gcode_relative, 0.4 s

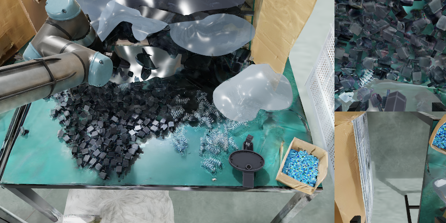R 372 -542 411, 47 -1 -88, 2 100 0, 88. L 693 277 101, 26 -8 -96, 31 95 0, 86. Camera -1 -4 842, 56 7 -82, 4 -100 -5

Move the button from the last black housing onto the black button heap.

T2 G91 G1 X-0.4 Y0.3 Z6.1 A0.0 B0.0 C0.0 S87.6
